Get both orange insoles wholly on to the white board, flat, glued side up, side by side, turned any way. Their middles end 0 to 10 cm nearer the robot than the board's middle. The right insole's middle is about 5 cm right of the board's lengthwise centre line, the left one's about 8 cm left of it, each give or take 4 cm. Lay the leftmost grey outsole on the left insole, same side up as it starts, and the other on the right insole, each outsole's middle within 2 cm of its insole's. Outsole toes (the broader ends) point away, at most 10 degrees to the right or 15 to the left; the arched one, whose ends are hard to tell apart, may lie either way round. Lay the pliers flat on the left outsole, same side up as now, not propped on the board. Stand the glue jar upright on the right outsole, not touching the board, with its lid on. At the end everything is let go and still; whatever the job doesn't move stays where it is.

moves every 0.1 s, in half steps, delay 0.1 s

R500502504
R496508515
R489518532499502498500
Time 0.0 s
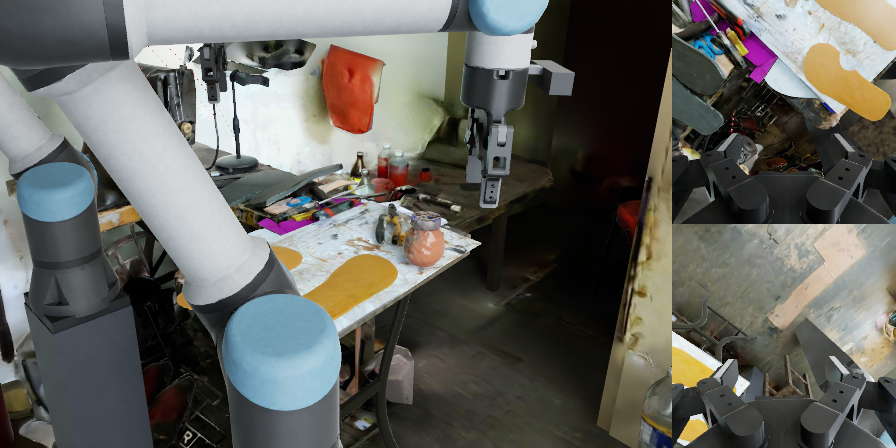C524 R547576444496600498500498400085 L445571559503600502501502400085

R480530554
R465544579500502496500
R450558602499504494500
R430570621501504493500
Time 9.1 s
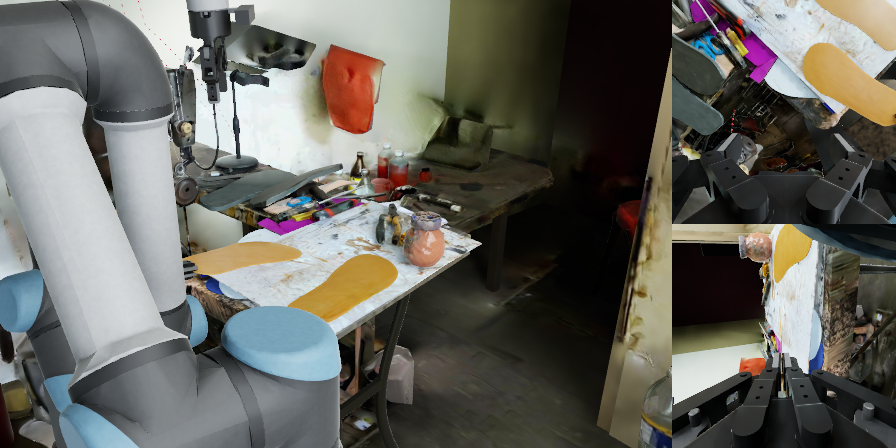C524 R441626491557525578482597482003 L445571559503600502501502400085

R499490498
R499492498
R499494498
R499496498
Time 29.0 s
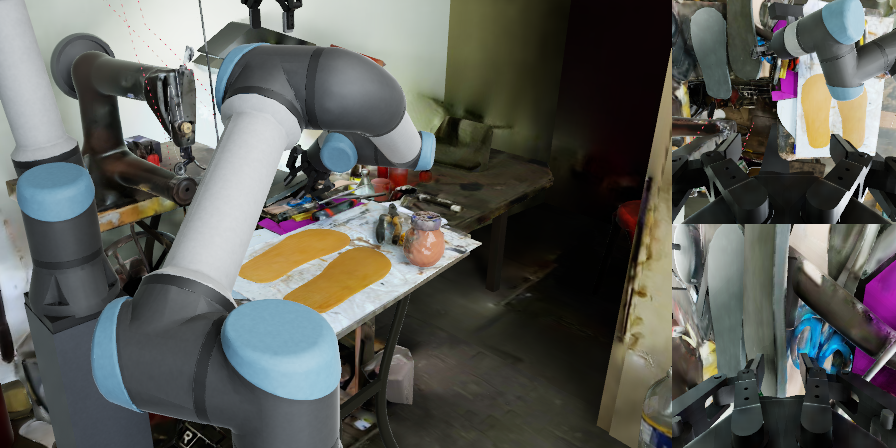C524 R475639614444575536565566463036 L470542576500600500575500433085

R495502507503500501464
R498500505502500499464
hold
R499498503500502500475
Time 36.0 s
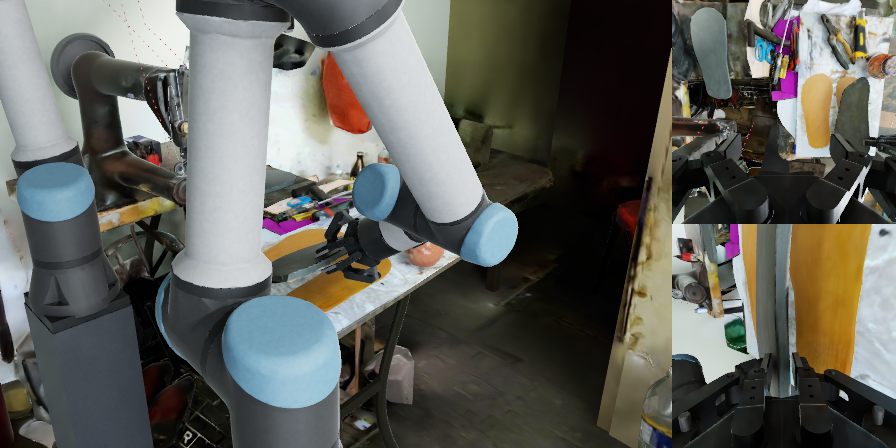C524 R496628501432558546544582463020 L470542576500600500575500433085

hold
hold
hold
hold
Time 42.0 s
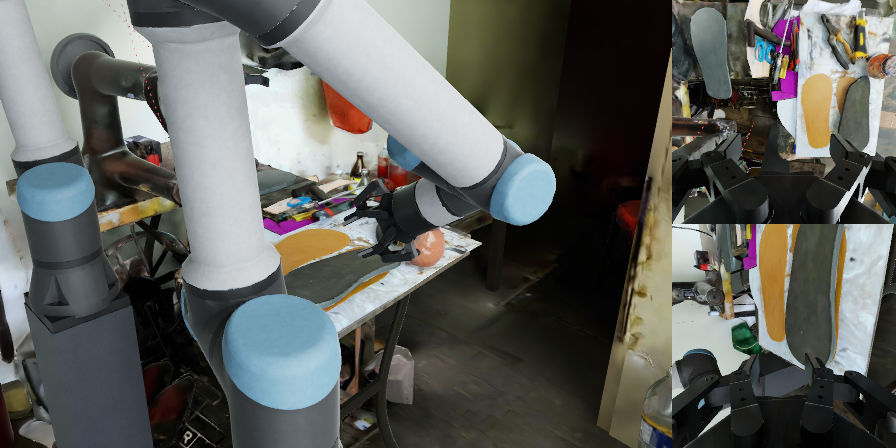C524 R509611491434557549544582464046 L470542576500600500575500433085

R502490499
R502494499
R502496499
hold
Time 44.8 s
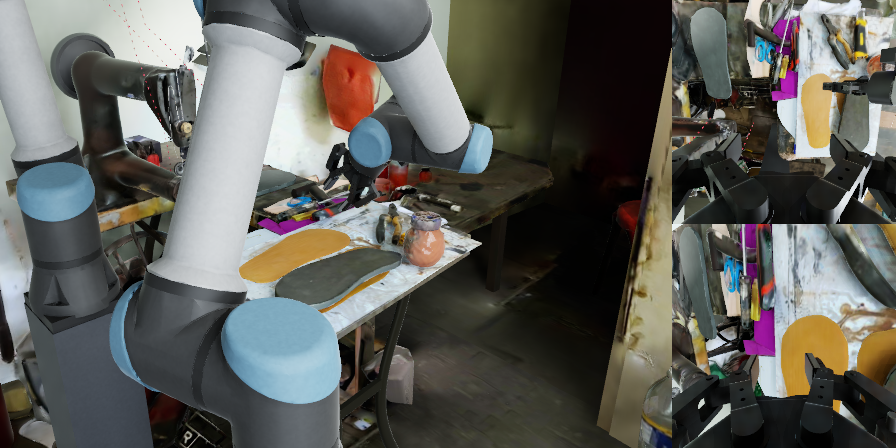C524 R499622562452578541557563447046 L470542576500600500575500433085

R304550678510514502500
R338542637508512503500
R322544627510512506500
R313544614511510508500
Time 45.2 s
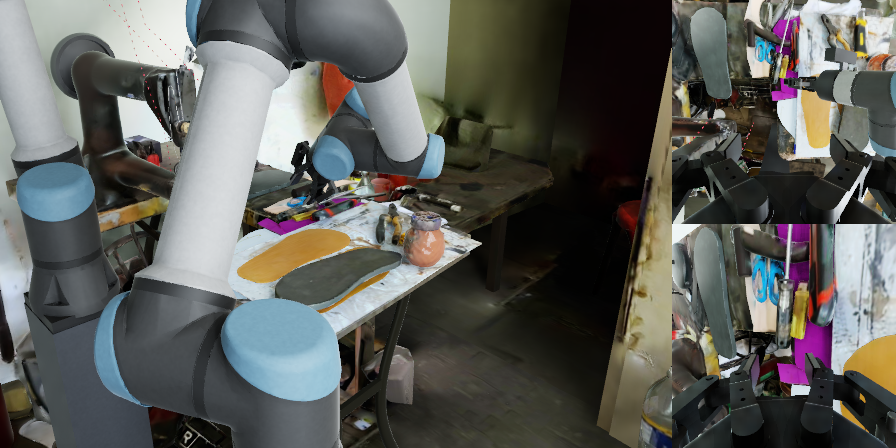C524 R477628584455576547554565446046 L470542576500600500575500433085

R301544604512510510500
R300542591512510512500
R314540575511510513500
R340534556508508512500
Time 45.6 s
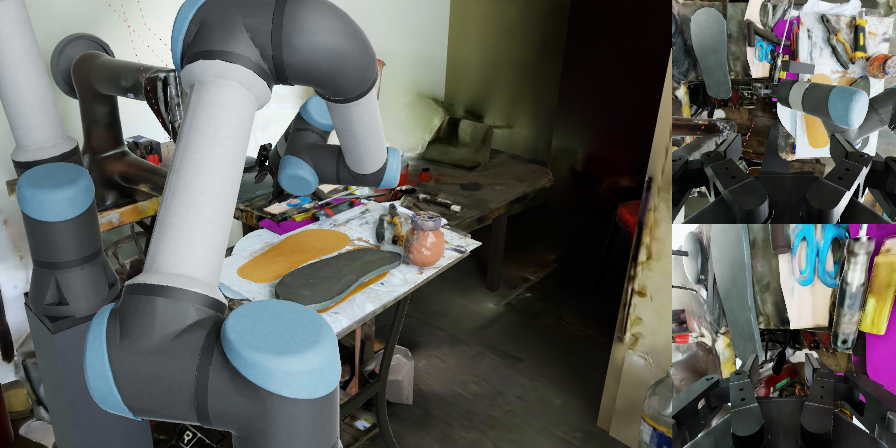C524 R454632597454572552549570447046 L470542576500600500575500433085

R380526537507506510500
R419520522504502507500
R452514510
R473510504
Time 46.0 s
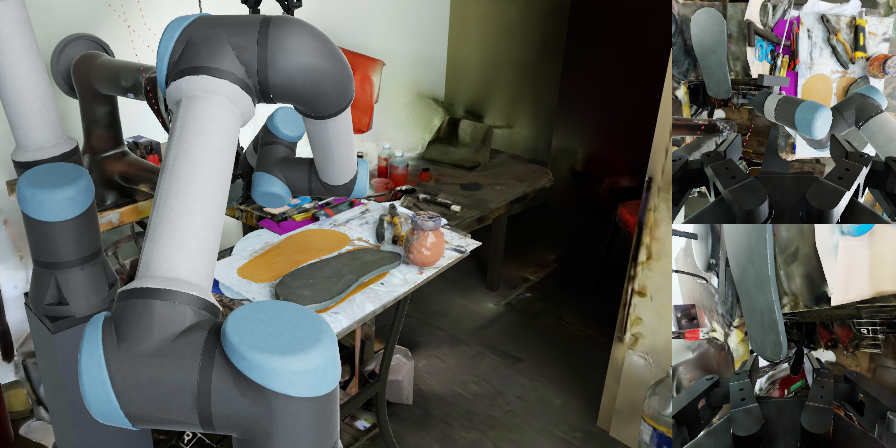C524 R441635601453569555545573448046 L470542576500600500575500433085

R486508503
R491506500
R493506499
R495504498
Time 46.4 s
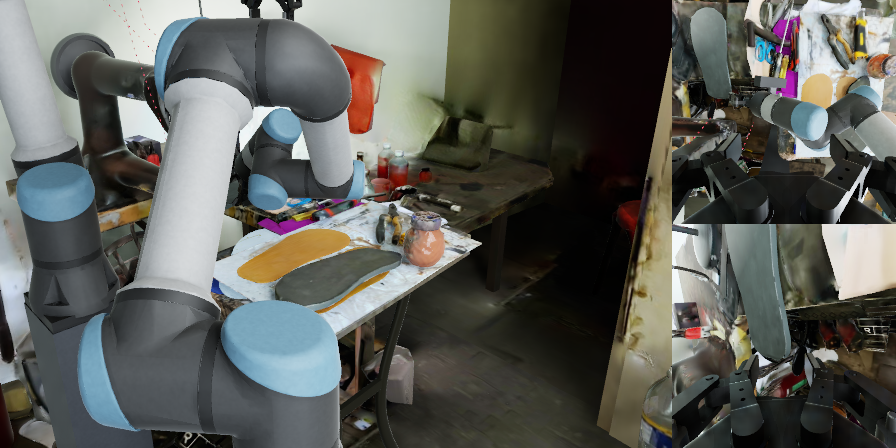C524 R440635602453568555545573448046 L470542576500600500575500433085

R495504498
hold
hold
hold
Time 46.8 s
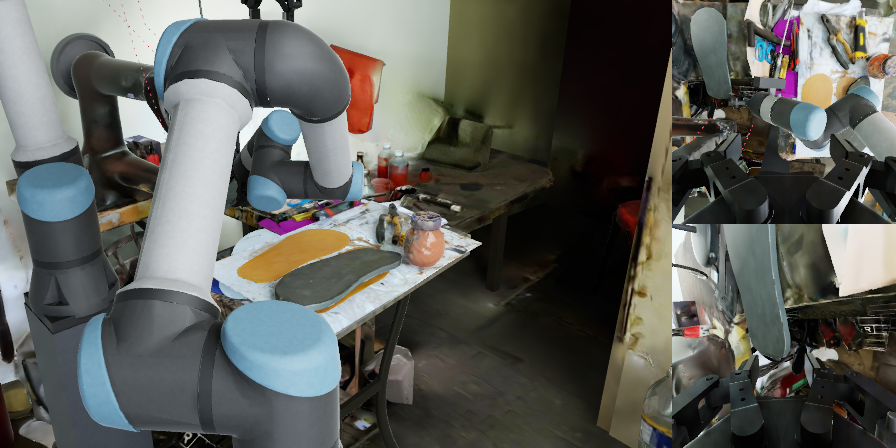C524 R439636601452568555544573448046 L470542576500600500575500433085

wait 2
R498508505
R493518512
R488528517
R486534520
R484538521
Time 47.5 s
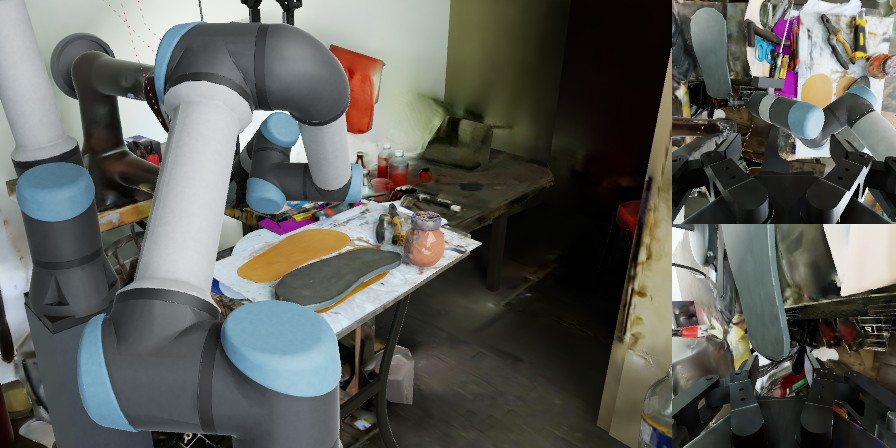C524 R438638603452568555544573448046 L470542576500600500575500433085

R482538522
R483540524
R483538524
R479534526
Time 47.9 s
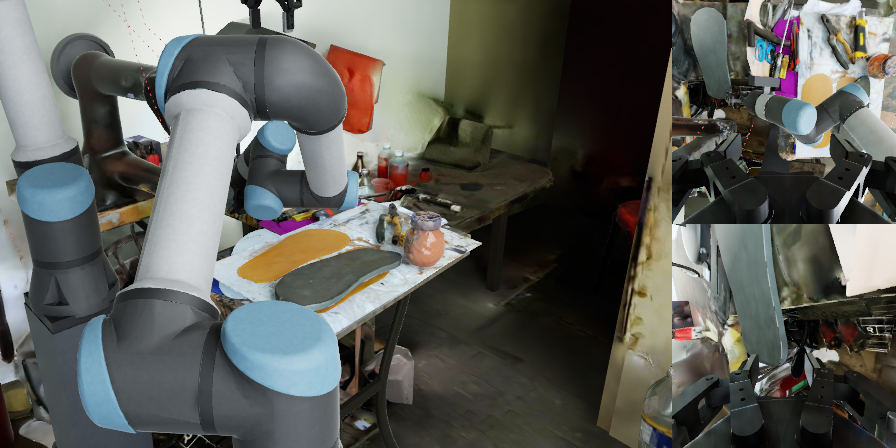C524 R436643605452568555544573448046 L470542576500600500575500433085

R476530529
R475526530
R474524533
R474522533
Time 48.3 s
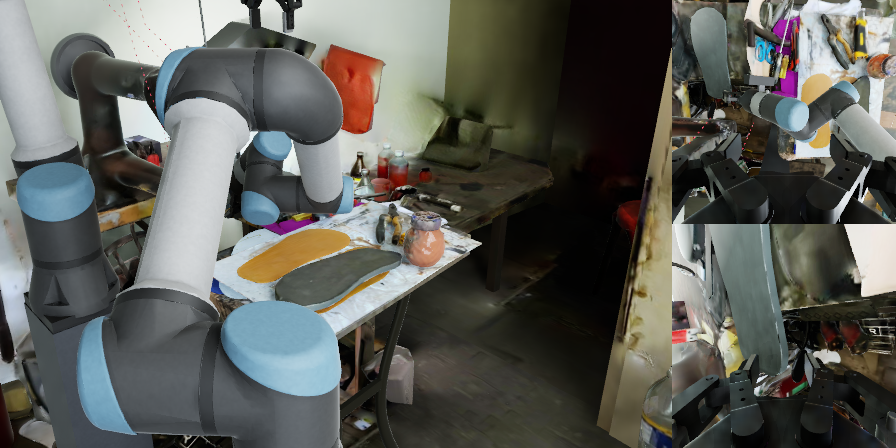C524 R433646609452568555544573448046 L470542576500600500575500433085

R478518528
R484514521
R491510513500502500460
R495506507500502500460
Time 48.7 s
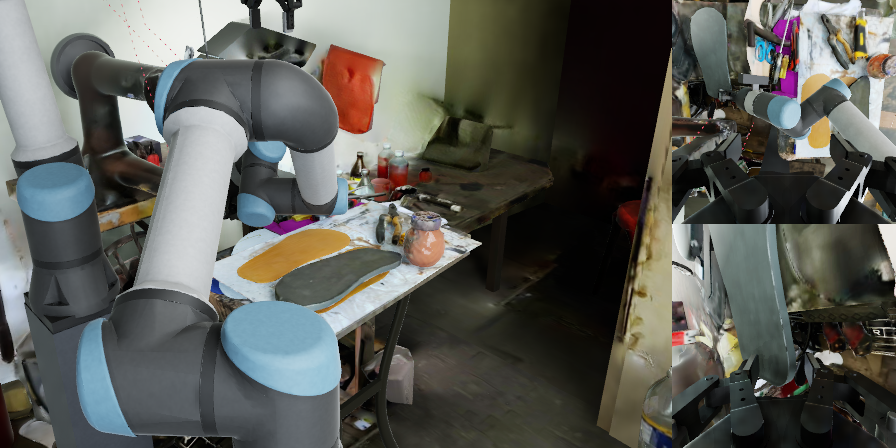C524 R431648612452568555544573448046 L470542576500600500575500433085

R497504504500502500460
hold
R501502502499500498466
R503502501499500498471
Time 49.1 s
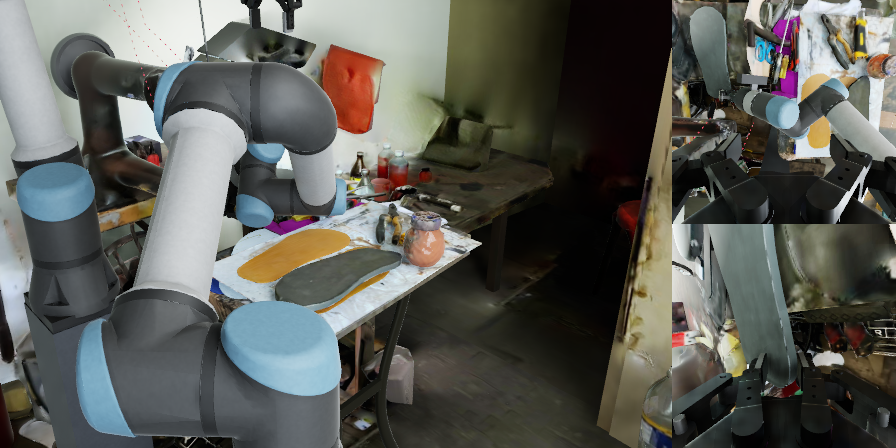C524 R430648612452568556544573448029 L470542576500600500575500433085

R502504499499500498472
R502504499499500498472
R502504499
R502504499
R502504499
R502504499
R500492500
R499480503
R497468504
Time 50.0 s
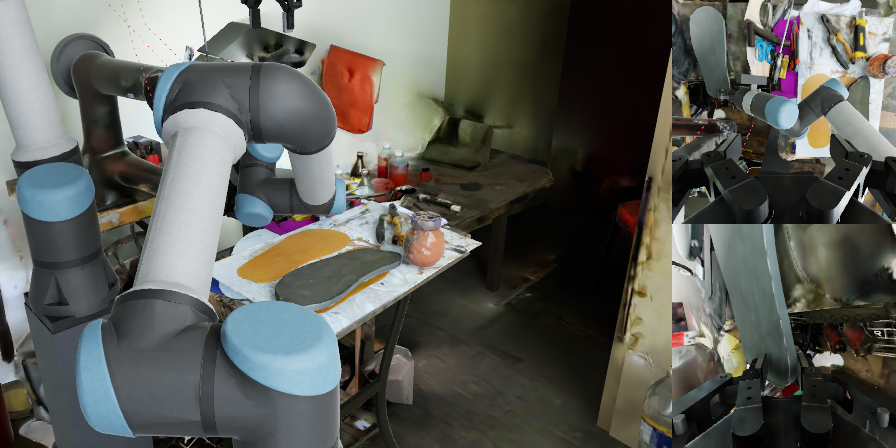C524 R430648613453568556544573448029 L470542576500600500575500433085

R496458506
R496452506
R498458505500500500474
R499456507500500500476
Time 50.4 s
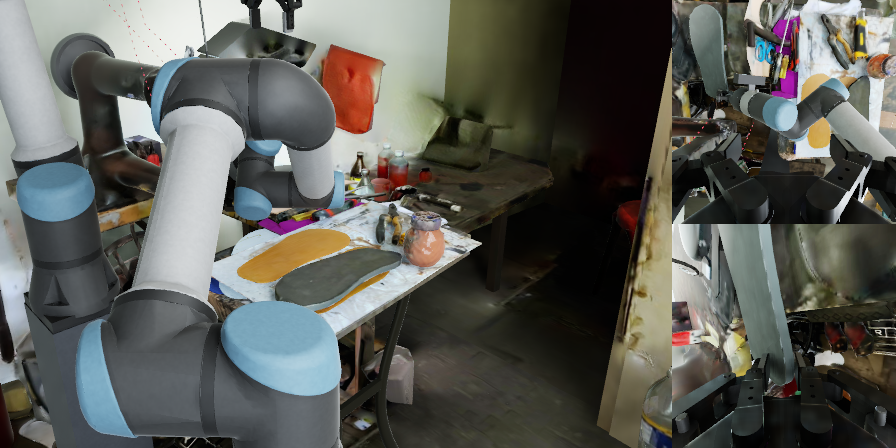C524 R429644613453569555545573448022 L470542576500600500575500433085

R500454509500500500478
R501450511500500500479
R501446511500500500479
R501444511500500500481
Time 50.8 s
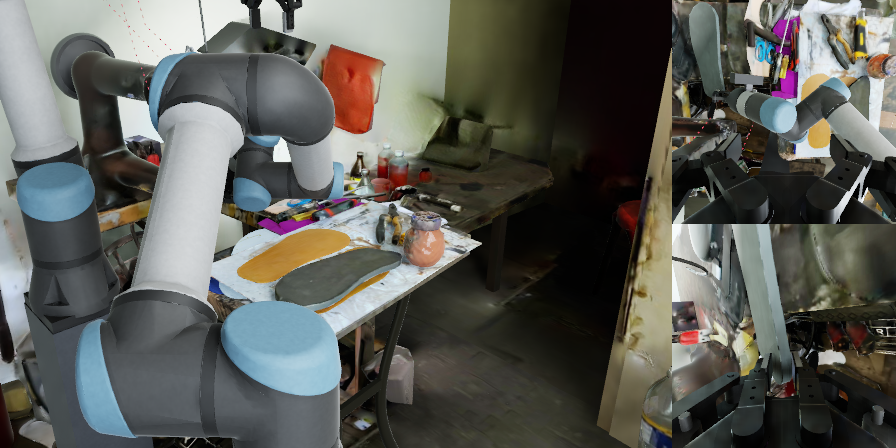C524 R429639614452569555545573448019 L470542576500600500575500433085

R503444510500500500481
R503442510501500502482
R501442511503500501484
R503452510503500501484
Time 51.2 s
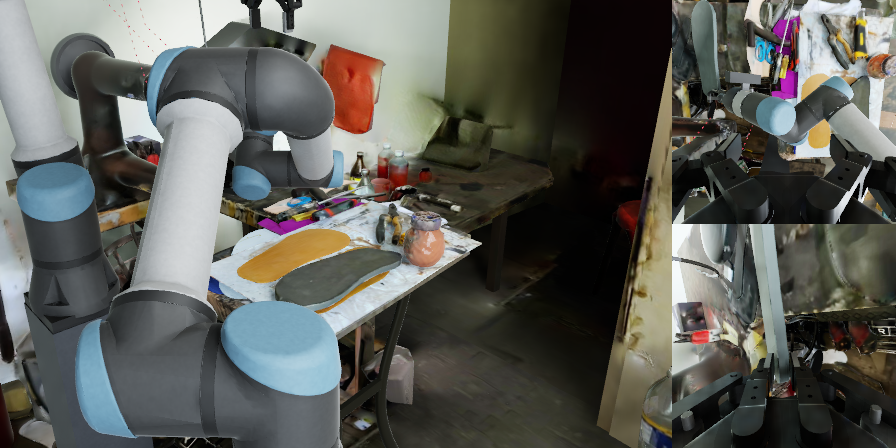C524 R429634615452569555545573448015 L470542576500600500575500433085

R503452510502502499485
R503450510500502500486
R503448510500502500487
R503444510
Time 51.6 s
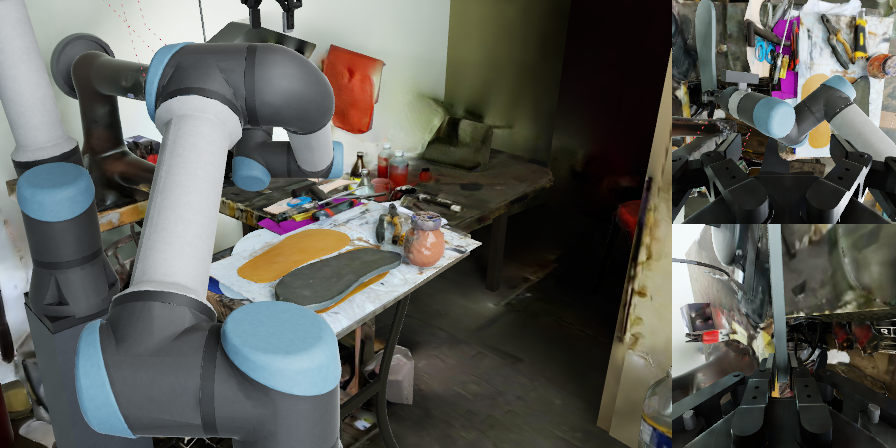C524 R429629616452568555544573448012 L470542576500600500575500433085

R501442511
R501440511
R501438511
R501438511
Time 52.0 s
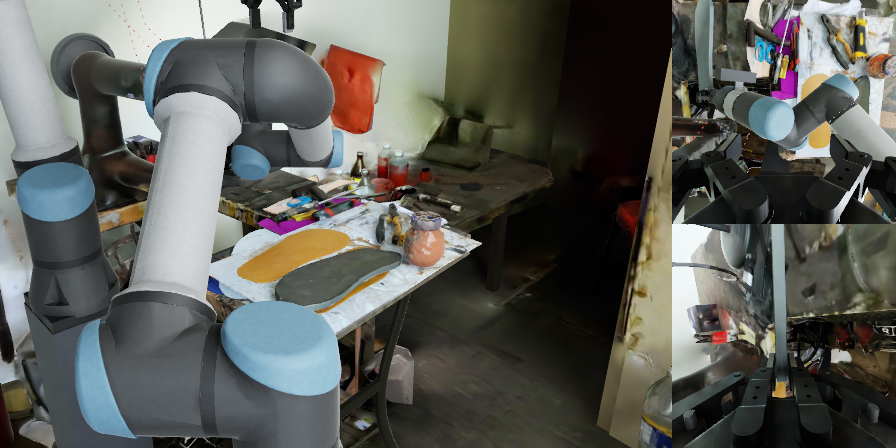C524 R429624617453569555544573447011 L470542576500600500575500433085

R500448509
R501460506
R500472504
R501478502
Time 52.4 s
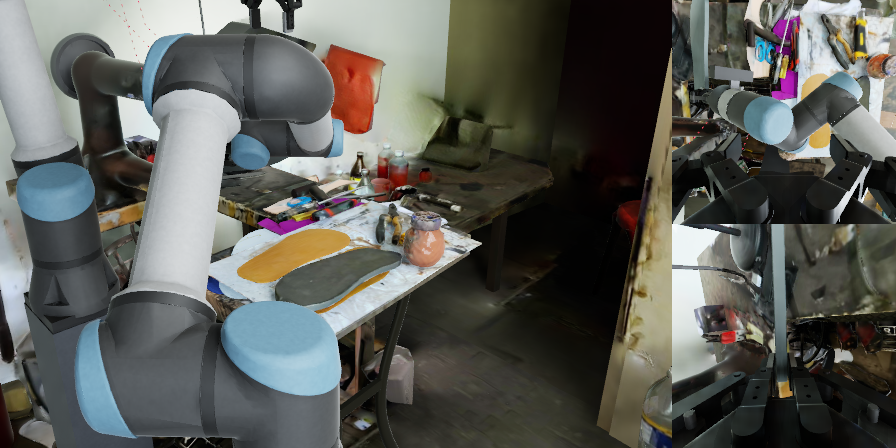C524 R429620618453569555544573447011 L470542576500600500575500433085

R501482502
R501484502
R501486502
R501490502
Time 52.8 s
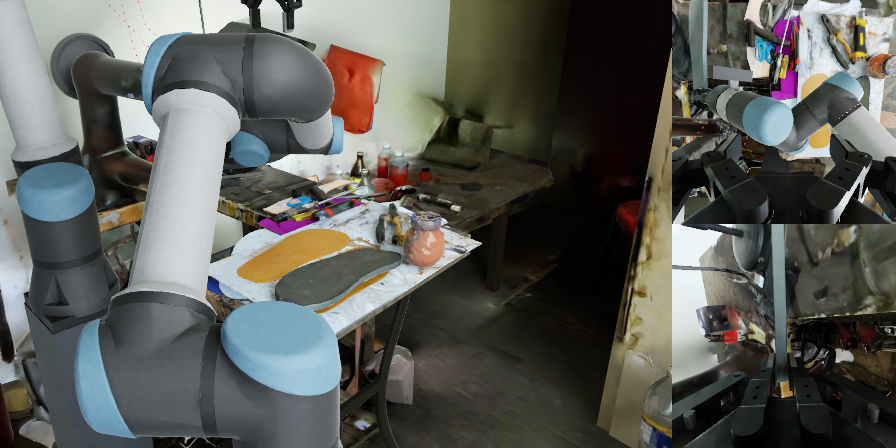C524 R429618619453569555544573447011 L470542576500600500575500433085

R500494500
hold
hold
hold
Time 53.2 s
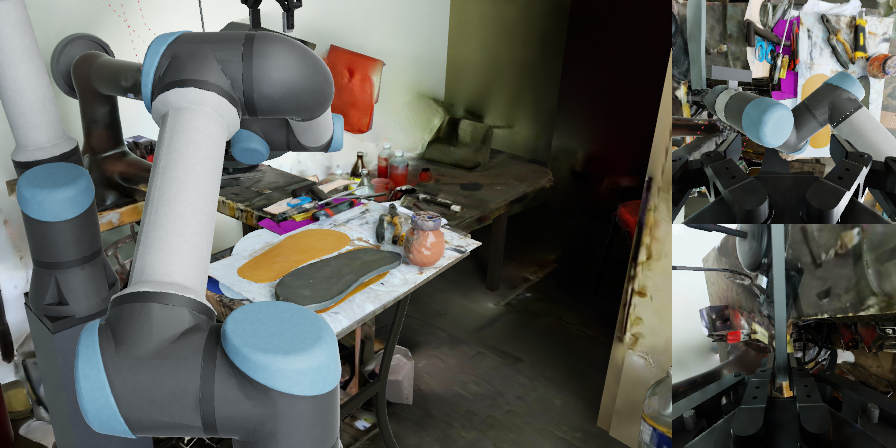C524 R429617619453568556544573448011 L470542576500600500575500433085

R500504500
R500504500
R500504500
R500504500
R500504500
R500504500
R505504496
R515502486
R534500470499496498490
R555494449
R577488425499494498490
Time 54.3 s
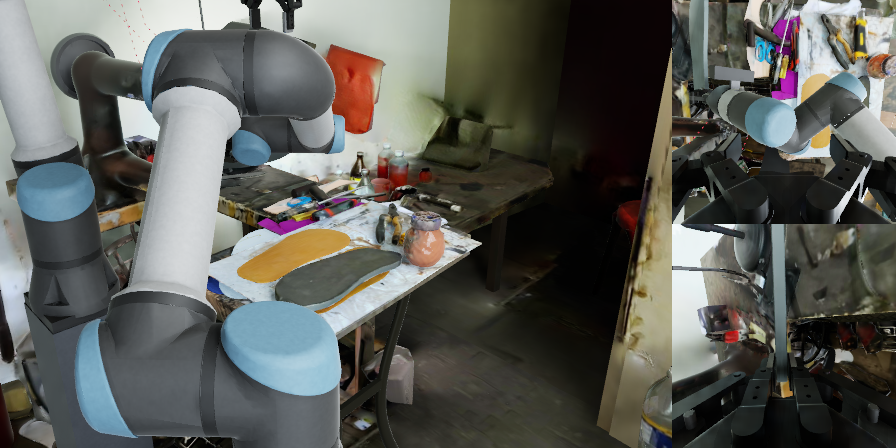C524 R431618616453569555545573448011 L470542576500600500575500433085

R594484396499492498490
R608482369499492498490
R614482342501490497490
R615484317501490497490
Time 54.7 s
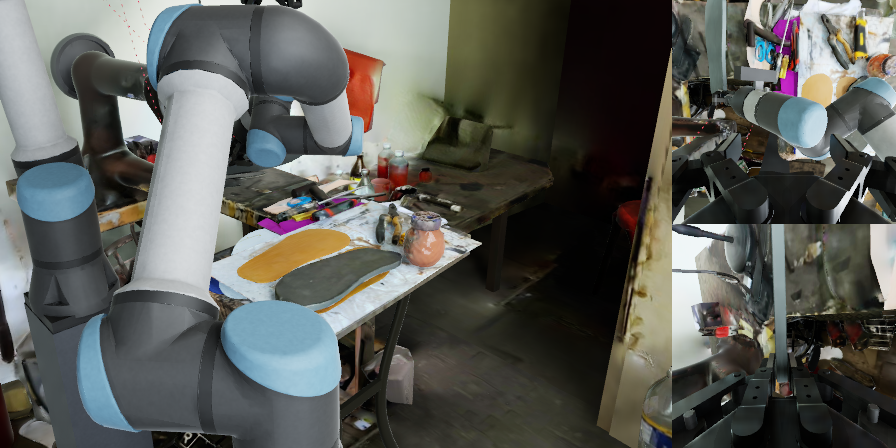C524 R443617604452570553547572449011 L470542576500600500575500433085

R610486293502490499490
R600490273502490499490
R588494257503490501490
R570498247504490503490
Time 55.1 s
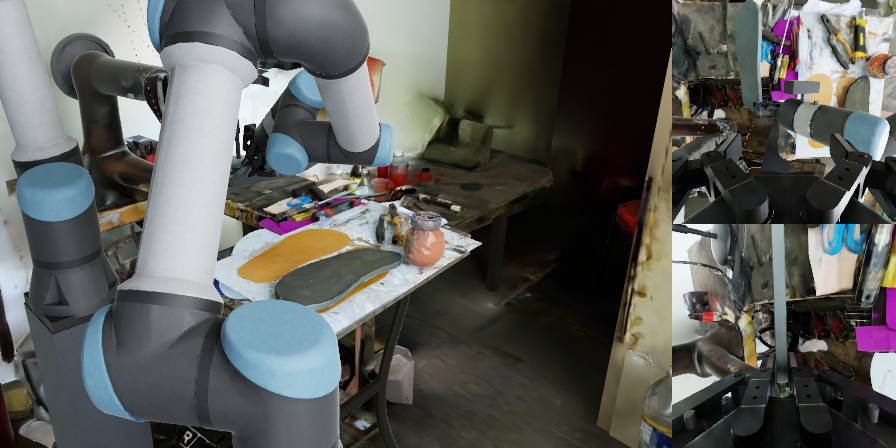C524 R456615579450570551550572451011 L470542576500600500575500433085

R547500305504494503490
R533504303504494503490
R520506305504494503490
R512510296505494502490
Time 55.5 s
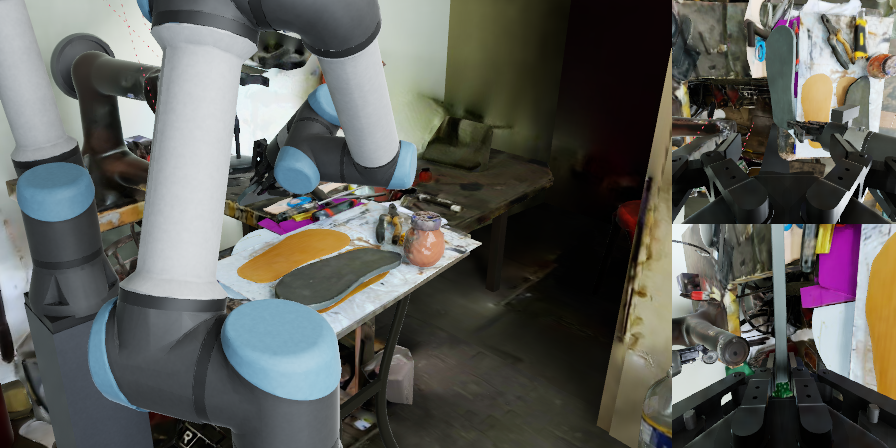C524 R462616553448569550550573453011 L470542576500600500575500433085

R502512294506494504490
R494514305506496504490
R487514328506496504490
R485512360506498504490
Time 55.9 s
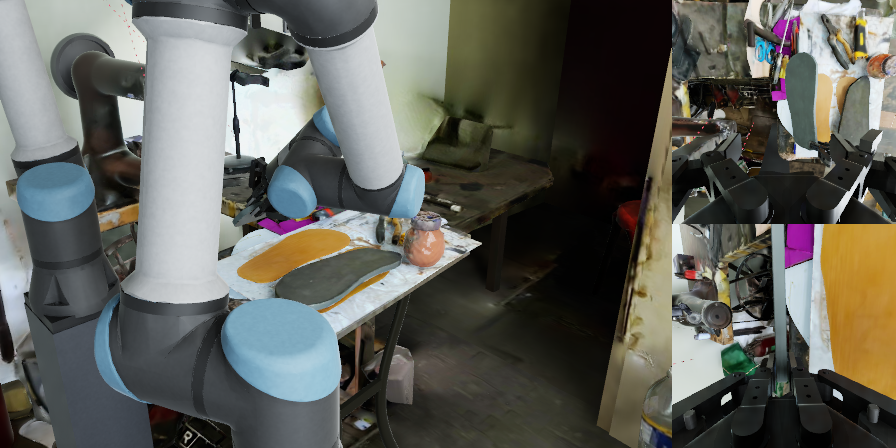C524 R462618529446567550551574456011 L470542576500600500575500433085

R486510398
R491506436
R495502462
R497500481
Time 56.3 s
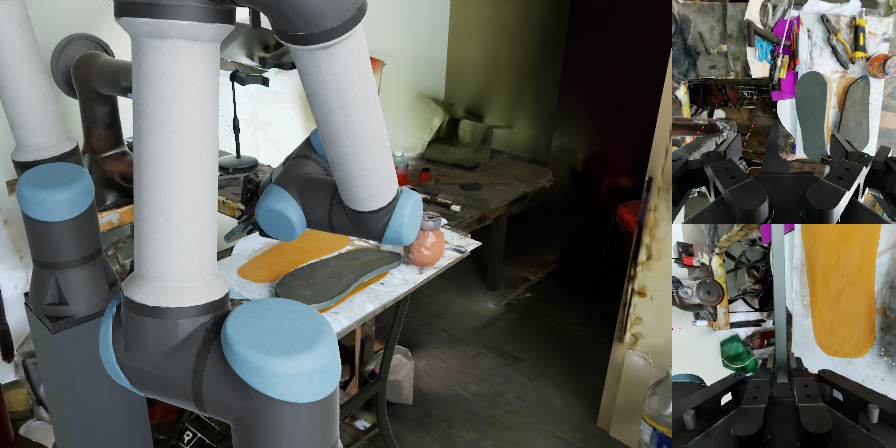C524 R460619517445566551550575457011 L470542576500600500575500433085

R500498491
R500498496
hold
hold
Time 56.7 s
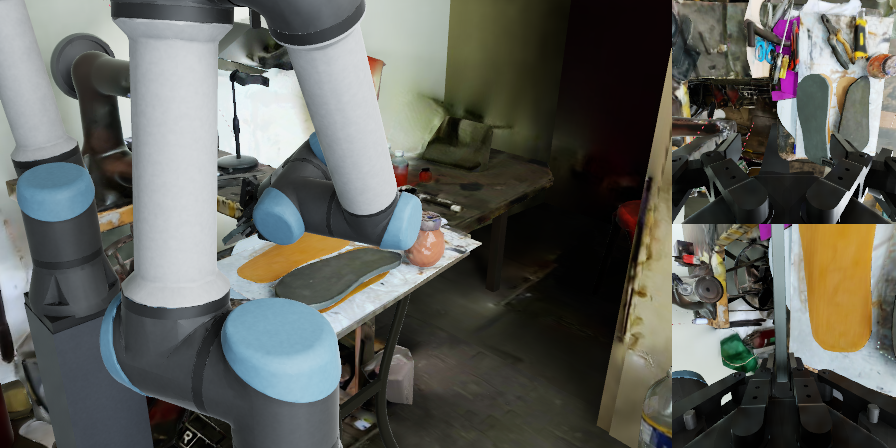C524 R460619516445566551550575457011 L470542576500600500575500433085

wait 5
R511504499500498500490
R521508498498496501490
R526510498
R524520499
R518528500
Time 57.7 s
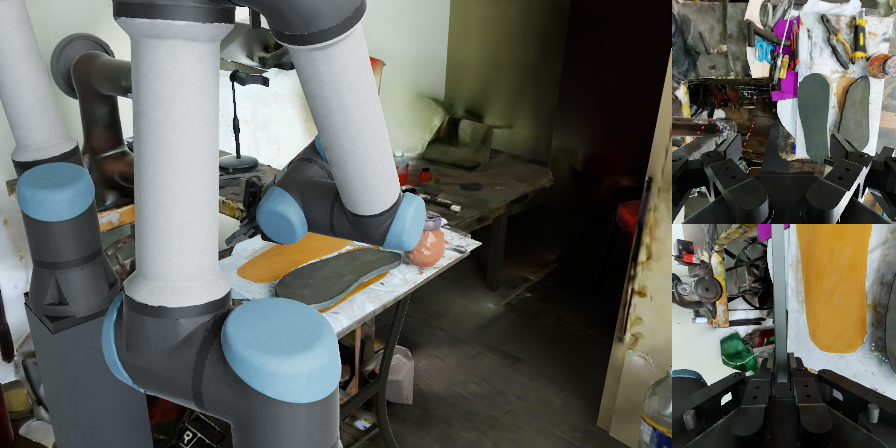C524 R463620516444565551550576458011 L470542576500600500575500433085

R512526501
R512532497
R512534492
R514540487498502501490
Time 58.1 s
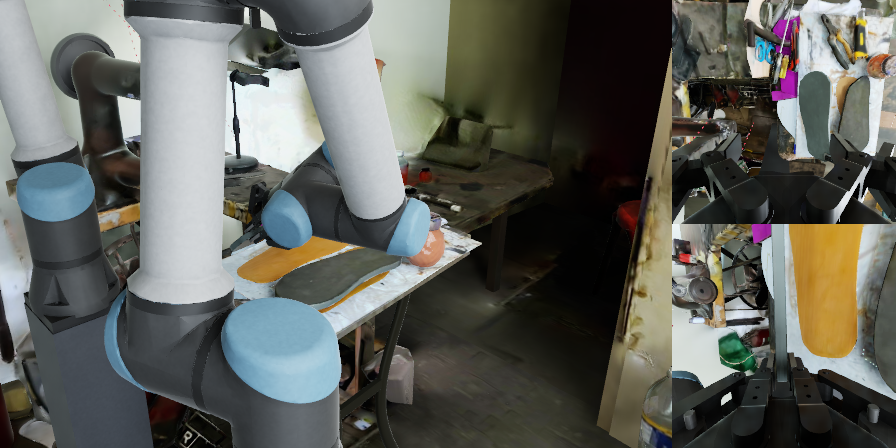C524 R464623516444565550550576458011 L470542576500600500575500433085

R512534488
R514536487
R514538487496504502490
R514544484496504502490
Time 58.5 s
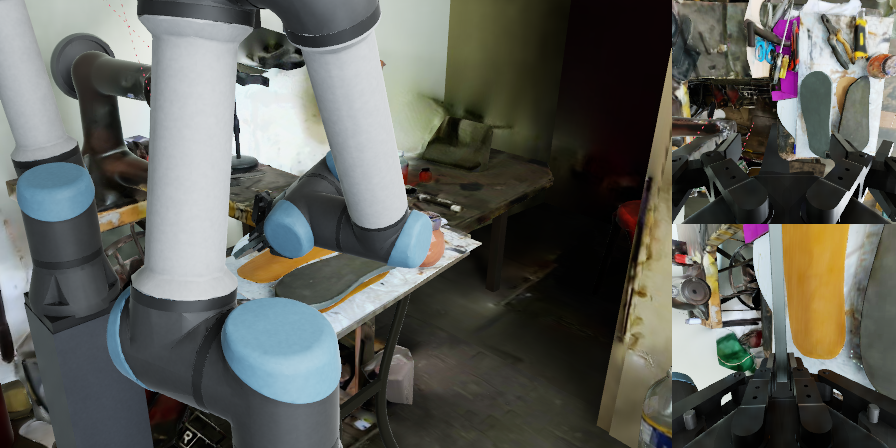C524 R466626515444565551550576458012 L470542576500600500575500433085

R513538485495504503490
R514542484495504503490
R514542484495504503490
R516546483495504503490
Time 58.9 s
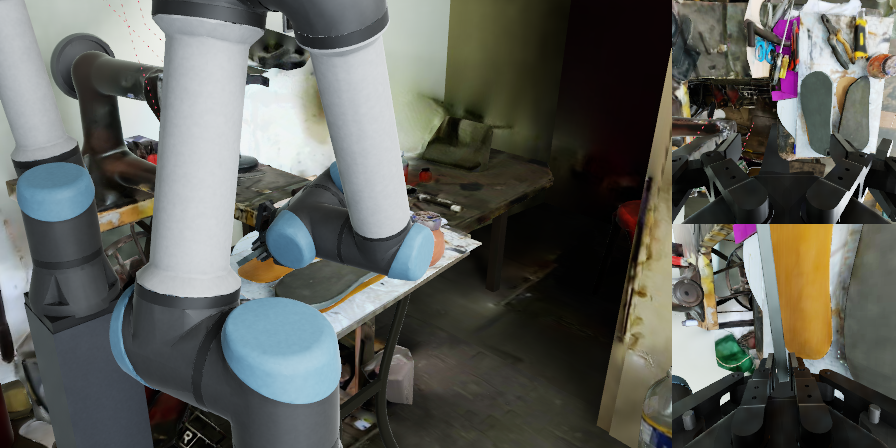C524 R467630513444565551549576457014 L470542576500600500575500433085

R514540484495504503490
R512532488496504502514
R506524490496502502511
R503518492496502502510
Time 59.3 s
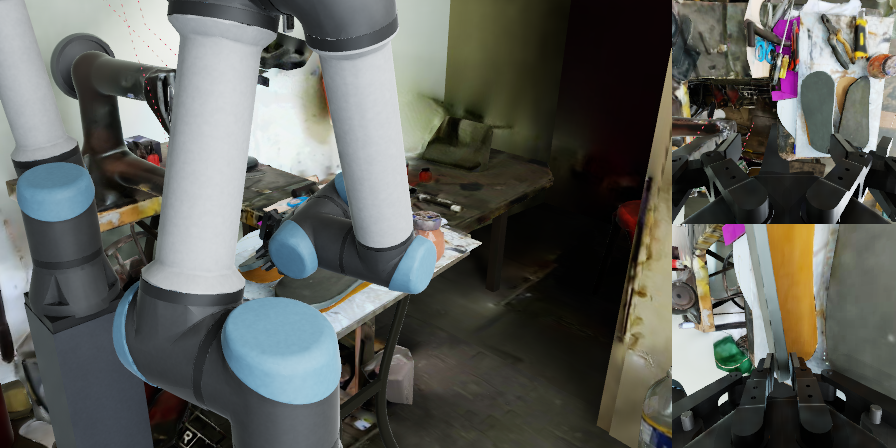C524 R469634512444565552548576456016 L470542576500600500575500433085

R501514493496502500510
R499512494496500500507
R500508496
R500506496
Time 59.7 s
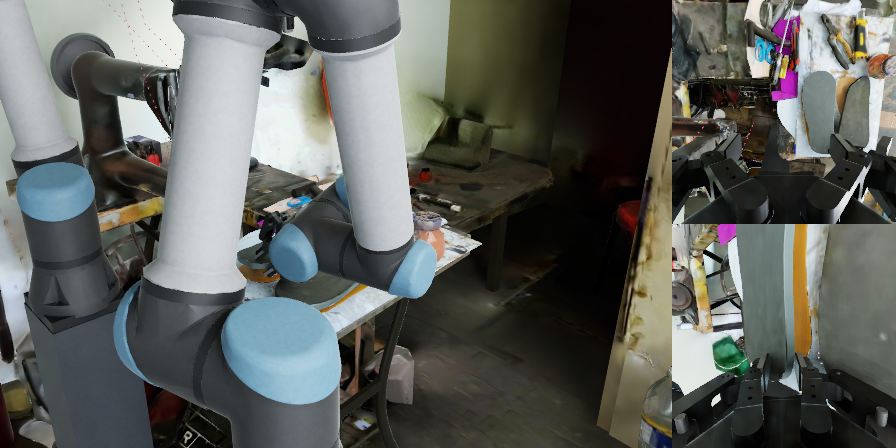C524 R469635511444565551547576455026 L470542576500600500575500433085

R500500500
R500500500
hold
hold
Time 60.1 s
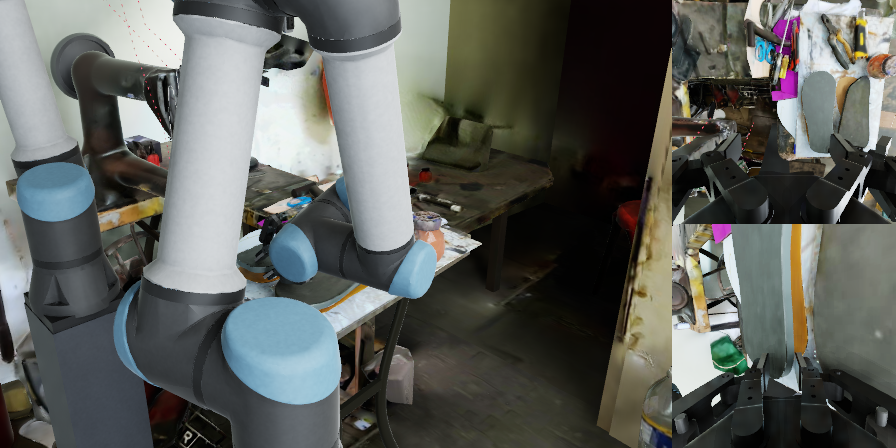C524 R469636511444566550547575454026 L470542576500600500575500433085

R501496502
R502496504
R509490496
R515484490
R523478482
R526476476
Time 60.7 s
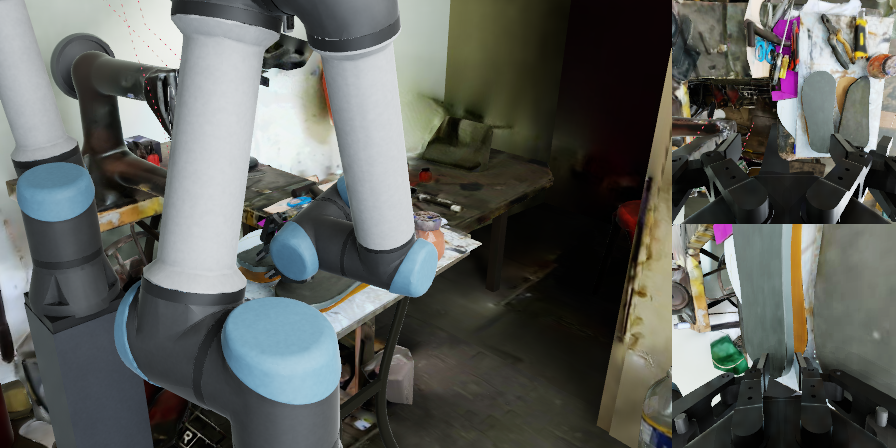C524 R470635510444566550548575455026 L470542576500600500575500433085

R529474473503502501500
R530474470
R530474470
R530476470
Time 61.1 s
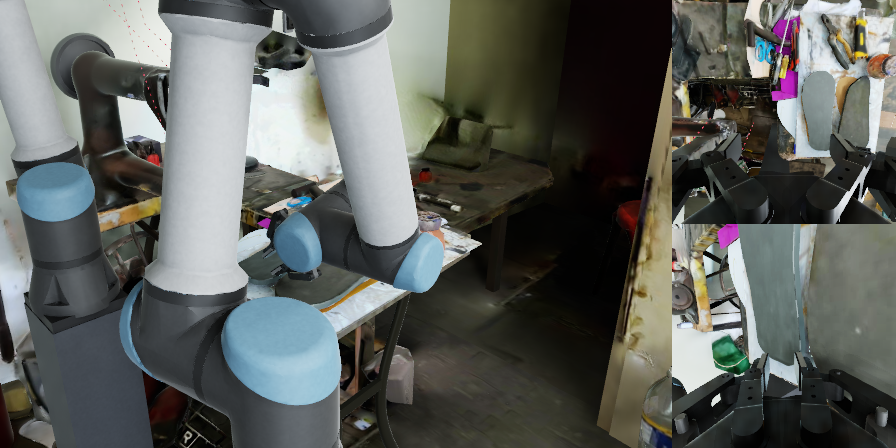C524 R474631507444566551548576455026 L470542576500600500575500433085

R524482477
R519476480
R516472483
R516466483
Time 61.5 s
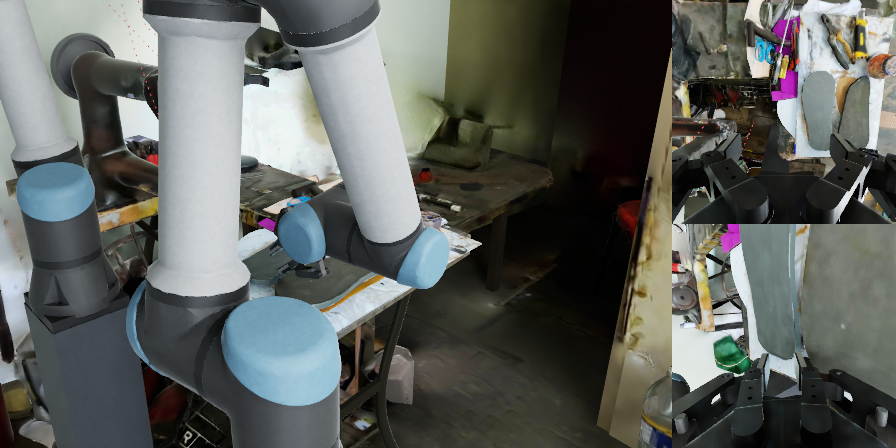C524 R477629505445565552547576455026 L470542576500600500575500433085

R511472486
R508480489
R505488496
R502492499
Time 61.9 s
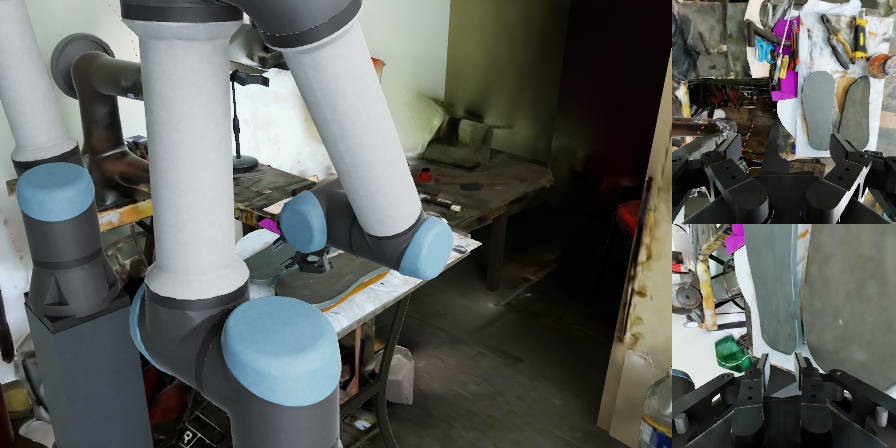C524 R478626503444565551547576455026 L470542576500600500575500433085

R502496499
hold
hold
hold
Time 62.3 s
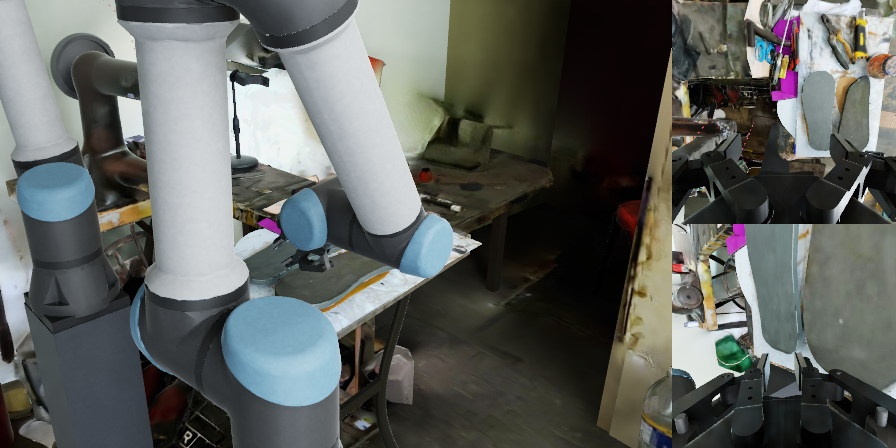C524 R478625503444565551547576455026 L470542576500600500575500433085

hold
R507498501499502498500
R530498501494506496500
R564494500488512493500
R606486497479520488500
R648476488470528484500
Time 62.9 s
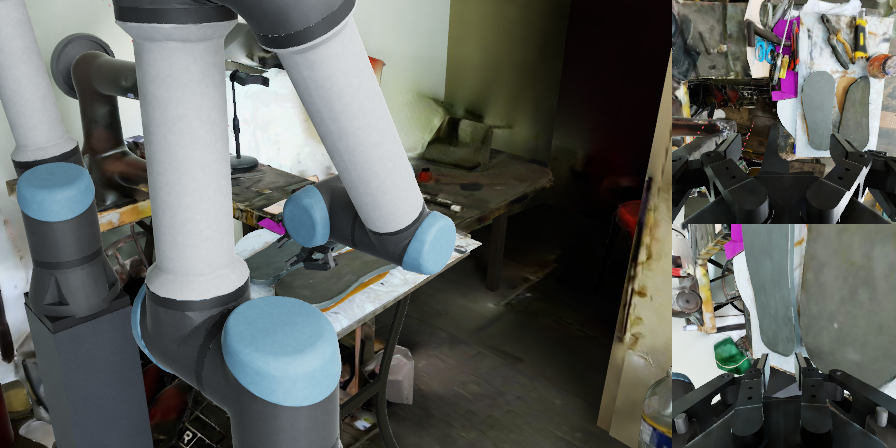C524 R483625503447568551547574451026 L470542576500600500575500433085

R684460470459538480500
R711444448453544476500
R728422420445550474500
R678434426456540479500
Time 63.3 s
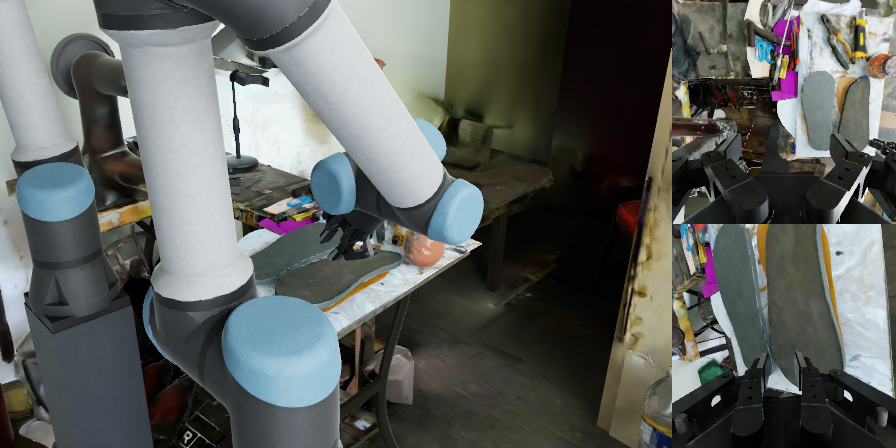C524 R505620500461580546544560433026 L470542576500600500575500433085

R677418402452544479500
R671400376450546480500
R670378343445552478500
R632398369456542484500
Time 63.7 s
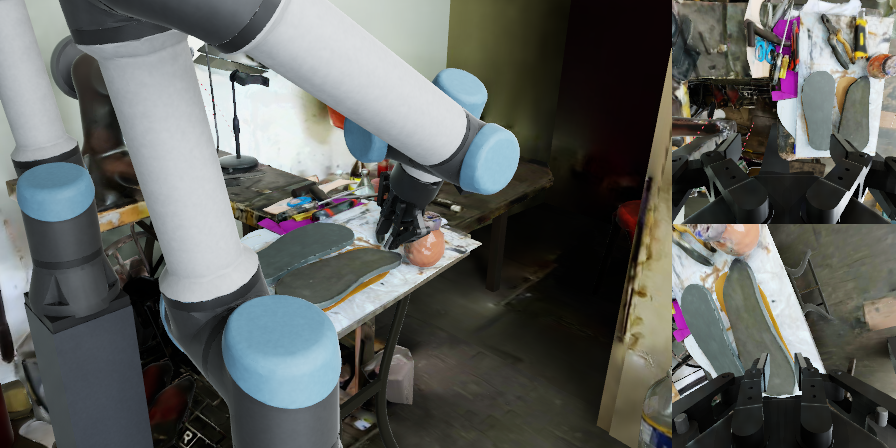C524 R525611489475590536536543417026 L470542576500600500575500433085

R618384349454544483500
R597376334453544485500
R583364319450546484500
R565360315451544486500
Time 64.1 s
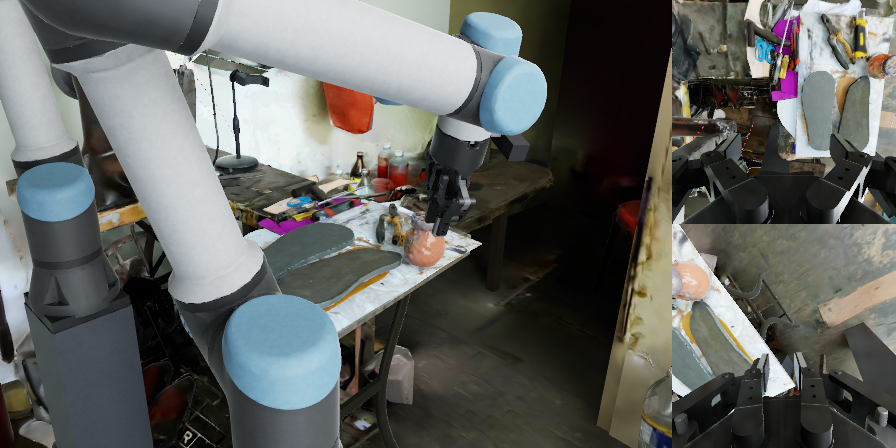C524 R542595469488597519519521404026 L470542576500600500575500433085

R545368324455540486500
R526388349463534489500
R513414387471526492500
R506444426482516495500
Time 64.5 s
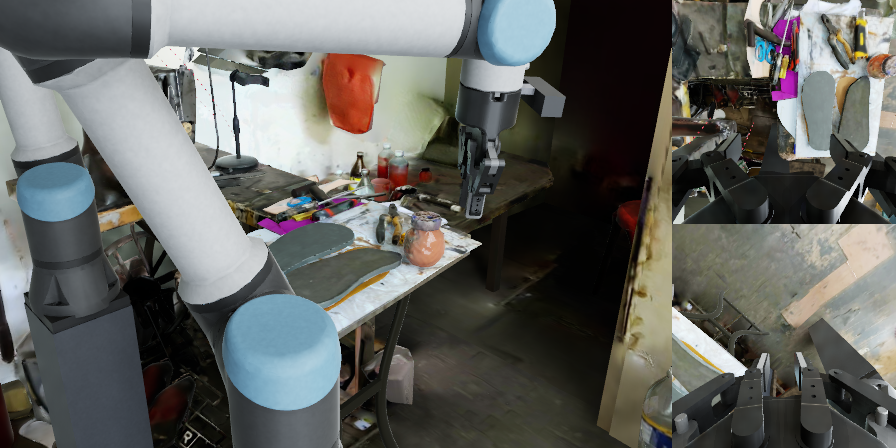C524 R547580449495600503504503400026 L470542576500600500575500433085

R501468457489510496500
R500484478495506498500
R501492488
R502496495
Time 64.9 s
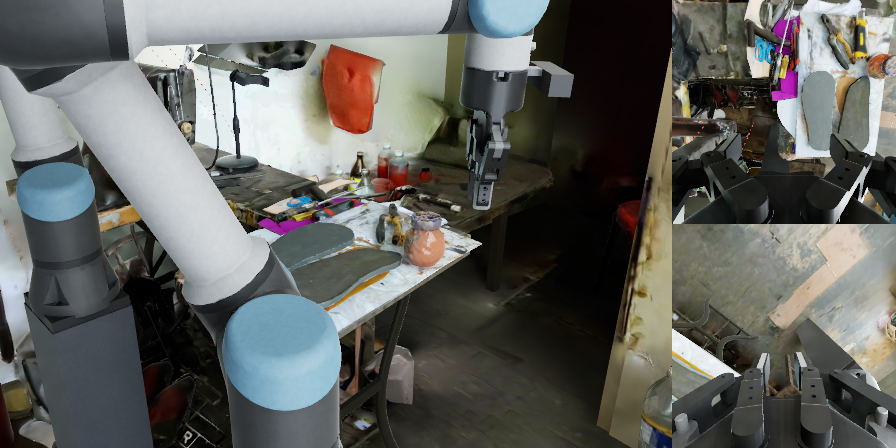C524 R547576444496600499500499400026 L470542576500600500575500433085

R501498497
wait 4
L512508503500498500500
L546536513500492500500
L595580527500484500500
